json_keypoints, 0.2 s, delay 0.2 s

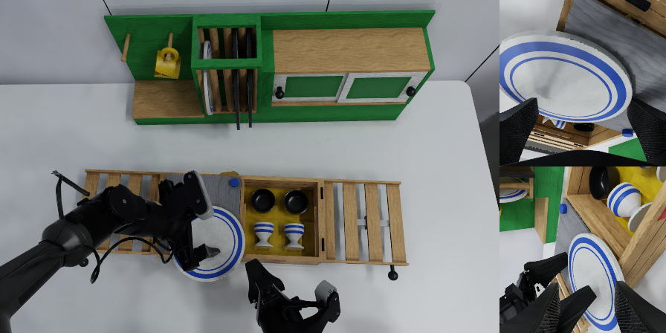R 191 -15 137, 81 33 -49, -45 -19 -87, 39. L 282 76 90, 4 -52 -85, 94 31 -15, 94. Camera 137 -3 799, 35 -1 -94, -5 -100 0
{"right": {"points": [94.4, -54.9, 195.8, 204.4, -9.8, 162.4, 177.8, -20.9, 111.2]}, "left": {"points": [276.9, 138.6, 192.5, 335.4, 94.2, 81.7, 228.3, 58.3, 98.4]}}

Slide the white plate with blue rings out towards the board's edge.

{"right": {"points": [89.1, -44.6, 184.0, 199.9, -0.3, 151.8, 173.3, -11.0, 100.0]}, "left": {"points": [281.1, 142.1, 203.4, 338.9, 98.5, 92.0, 232.4, 61.5, 109.7]}}
